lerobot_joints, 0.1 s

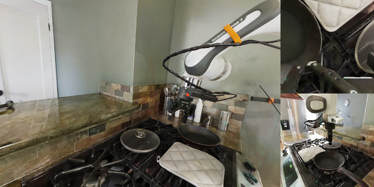R joints -8 -9 -12 -139 13 134 7, 474 -131 173, 13 16 -98, 58 79 21, 79. Camera 289 409 407, 61 -77 -20, -77 -63 7
{"j1.pos": -7.8, "j2.pos": -9.5, "j3.pos": -11.8, "j4.pos": -138.5, "j5.pos": 12.7, "j6.pos": 134.4, "j7.pos": 7.0, "grip.pos": 90}

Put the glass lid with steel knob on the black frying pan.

{"j1.pos": -3.7, "j2.pos": 1.4, "j3.pos": -5.6, "j4.pos": -127.3, "j5.pos": 6.0, "j6.pos": 132.9, "j7.pos": 22.9, "grip.pos": 90}
